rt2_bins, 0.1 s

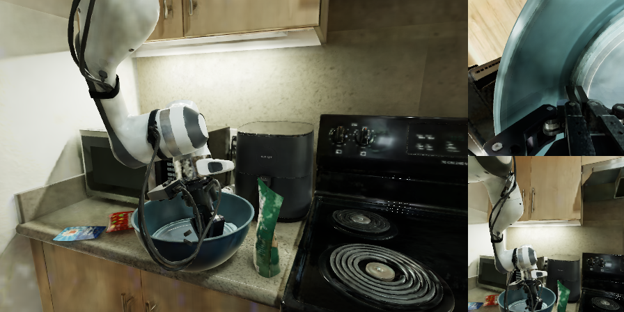R 456 -66 62, -17 -32 -93, 50 79 -37, 5. Camera -19 -323 406, 89 39 -22, 40 -92 0

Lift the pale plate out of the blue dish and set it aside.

0 128 128 130 128 128 128 254
